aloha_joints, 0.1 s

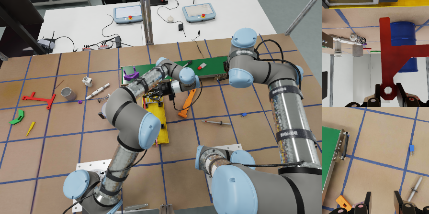R joints 73 -109 113 -105 -101 59, 406 -413 304, 7 -24 -97, -97 -26 -1, 35. L joints -133 -141 -60 -140 136 12, 453 48 164, -1 96 -27, -100 -2 -2, 26. Camera -36 -11 1019, 42 -3 -91, -11 -99 -2
[-2.315, -2.468, -1.041, -2.437, 2.378, 0.213, 0.30, 1.280, -1.895, 1.980, -1.831, -1.767, 1.024, 0.39]

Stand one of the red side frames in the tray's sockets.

[-2.328, -2.474, -1.048, -2.439, 2.382, 0.222, 0.00, 1.280, -1.895, 1.980, -1.831, -1.767, 1.024, 0.39]
